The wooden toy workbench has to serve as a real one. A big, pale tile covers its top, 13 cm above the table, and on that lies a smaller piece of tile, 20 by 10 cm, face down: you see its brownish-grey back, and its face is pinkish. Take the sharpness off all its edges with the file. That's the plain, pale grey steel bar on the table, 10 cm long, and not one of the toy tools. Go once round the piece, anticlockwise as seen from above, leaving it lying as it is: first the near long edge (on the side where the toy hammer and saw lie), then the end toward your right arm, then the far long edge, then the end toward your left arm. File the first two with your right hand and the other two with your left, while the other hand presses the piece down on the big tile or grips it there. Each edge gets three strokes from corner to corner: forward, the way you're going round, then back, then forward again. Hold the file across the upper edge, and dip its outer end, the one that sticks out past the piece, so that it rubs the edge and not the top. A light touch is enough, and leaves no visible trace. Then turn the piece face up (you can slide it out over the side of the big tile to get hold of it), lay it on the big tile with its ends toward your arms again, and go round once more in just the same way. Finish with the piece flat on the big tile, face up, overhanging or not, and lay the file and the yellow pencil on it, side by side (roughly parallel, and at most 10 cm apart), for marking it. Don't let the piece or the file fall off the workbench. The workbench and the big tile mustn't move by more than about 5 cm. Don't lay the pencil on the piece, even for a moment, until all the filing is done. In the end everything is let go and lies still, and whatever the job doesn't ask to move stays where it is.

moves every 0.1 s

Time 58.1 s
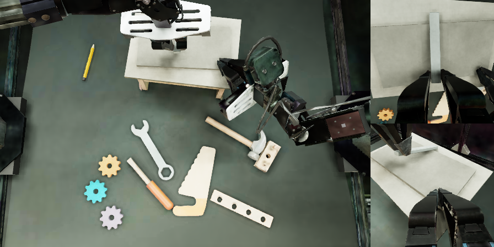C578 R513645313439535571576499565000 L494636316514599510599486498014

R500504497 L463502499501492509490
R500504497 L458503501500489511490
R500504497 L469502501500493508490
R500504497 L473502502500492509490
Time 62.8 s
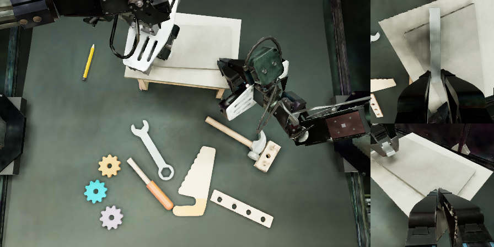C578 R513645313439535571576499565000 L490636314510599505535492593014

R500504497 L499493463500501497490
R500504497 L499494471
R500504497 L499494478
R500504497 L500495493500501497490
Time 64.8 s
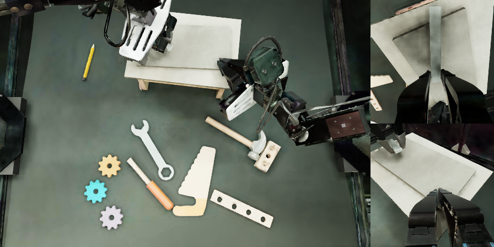C578 R513645313439535571576499565000 L489637318518598501535492593014

R500504498 L500493467500501497490
R500504497 L499494469
R500504497 L499494468
R500504497 L499494469
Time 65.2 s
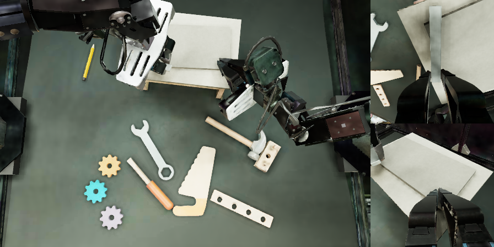C578 R513645313439535571576499565000 L489637307519598501535492593014

R500504497 L500495472
R500505497 L490485490501506499490
R500505497 L481476505501511500490
R500504497 L477471514501512501490
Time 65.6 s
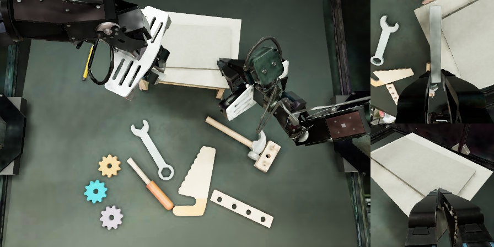C578 R513645313439535571576499565000 L486633303518598500544492590014

R499491497496494503514 L472478520502513502490
R498477497493490508506 L469484522503516502490
R499477498494491508500 L476490516502512502490
R490477504494490507500 L475493516502513502490
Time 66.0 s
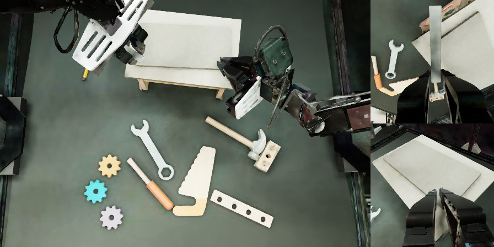C578 R512641310431538561569508572003 L476628310515599500559491580014

R479479507492486506505 L471495517502516503490
R482483508493489505506 L477496515502512502490
R476483509494488502507 L476496517502512502490
R467482507494484501505 L472497518503516503490
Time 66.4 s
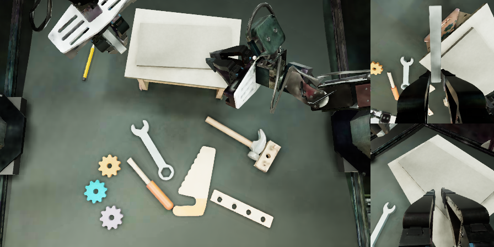C578 R505639311422542545556518581009 L467627314511599500573492568014

R473484508495488501500 L477498515502512503490
R473487512496488498500 L476499517502513503490
R467487509496484495500 L472499519503517503490
R474489509497488496500 L477499516502512502490
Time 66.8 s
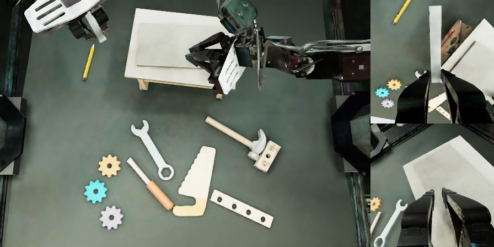C578 R496638312418550528543523587010 L458627320507600500584494553014

R475488512499488495508 L476499517503512503490
R469488511499486493508 L472499519503516504490
R475488510499489495500 L478499516502512503490
R476488512500489494500 L476499518503512503490
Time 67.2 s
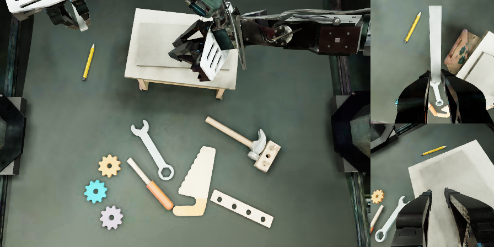C578 R488638313420558513531522592018 L450627325503600502592496539014

R472487511500487492500 L472500519503516503490
R478487510501490494500 L478499516503512502490
R478486512502490493507 L476500518503512503490
R474487513503488491507 L472501519503516504490
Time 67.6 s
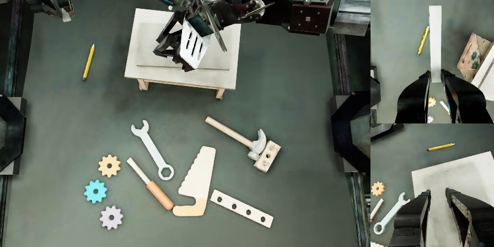C578 R481638314427568501520519596022 L441628329500600504598499521014

R479487511503491493500 L478500516502512503490
R480487512504492492500 L476500518503512503490
R478486512505492491500 L476500517503514503490
R480485510505493493500 L478499516503512502490
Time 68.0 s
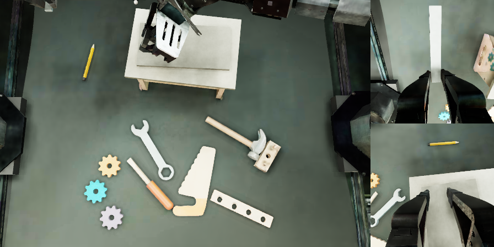C578 R475639316437578496511514598024 L432628334497600507600502504014

R481487509506493492507 L487500510502506501490
R480488507506493491507 L496499505
R481488505506494492500 L500499502
R487490502505495494500 L501499502
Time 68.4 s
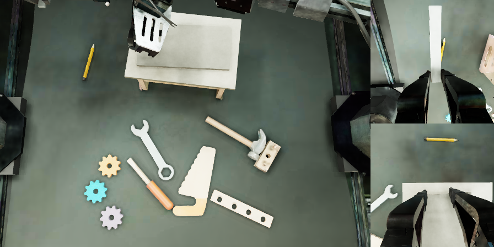C578 R470641319449586496504508600031 L430628336497600507600503501014

R492491502504497495500
R494492502504498496500
R495492502503499497500
R495491501503499498500
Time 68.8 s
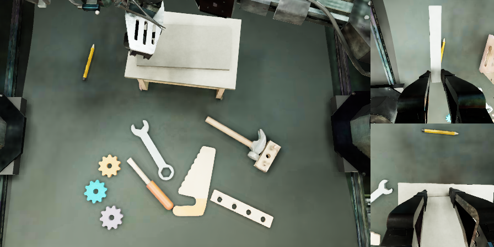C578 R470644319458591497502504600031 L430628336497600508600503501014

R495491500503498498500
R495489501503498499500
R495486500
R495484500502500503500
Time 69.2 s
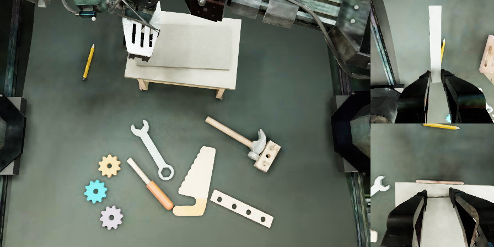C578 R470647319463593498501502600031 L430628336497600508600503501014

R494483500501500504500
R495483500501500504500
R495482500501500504500
R496485500501500504500
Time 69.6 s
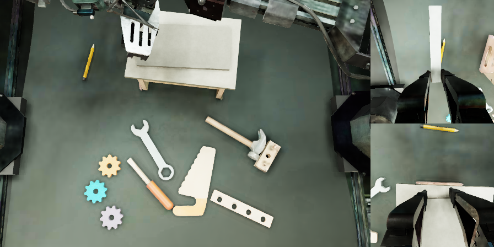C578 R469645319462592498501502600031 L430628336497600508600503501014

R497488500501500503500
R498489499
R499491500
R500493500
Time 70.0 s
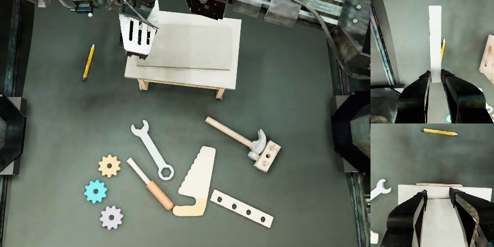C578 R469643319460592499501502600031 L430628336497600508600503501014

R500497501
hold
hold
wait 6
R502503501
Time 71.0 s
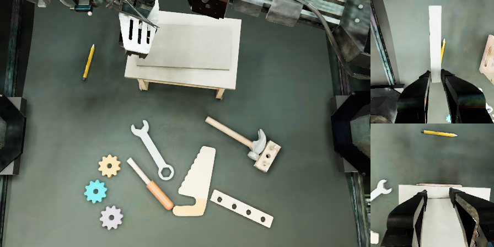C578 R468642319459591499501502600031 L430628336497600508600503501014

R503506502
R505508503
R506510502
R507511504
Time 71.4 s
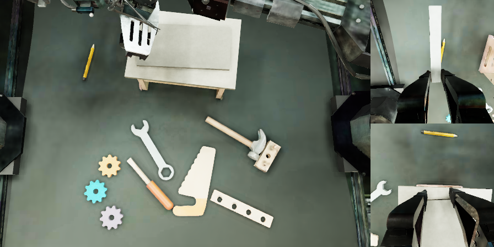C578 R468644319458591499501502600031 L430628336497600508600503501014

R507512504
R507511504
R506511503
R505511502
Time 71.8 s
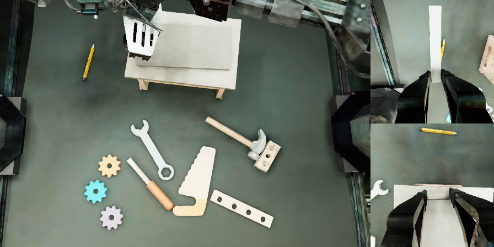C578 R469646320458591499501502600031 L430628336497600508600503501014

R504511502
R505512502
R505513502
R505514502
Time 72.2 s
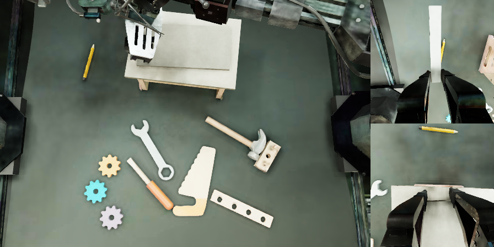C578 R469649320458591499501502600031 L430628336497600508600503501014

R504513502
R505515502
R505517502
R500500500500500500500
